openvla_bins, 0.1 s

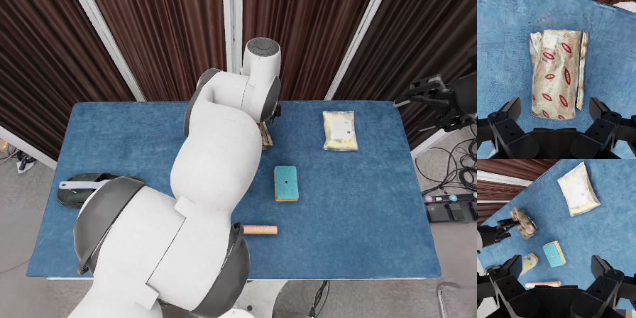R 391 -100 652, -47 20 86, 78 54 31, 85. L 55 -108 909, 1 41 91, 97 -24 10, 85. Camera 883, -1 -39 -92

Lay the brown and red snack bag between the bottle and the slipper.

128 128 128 128 128 128 254 128 130 133 128 128 128 255
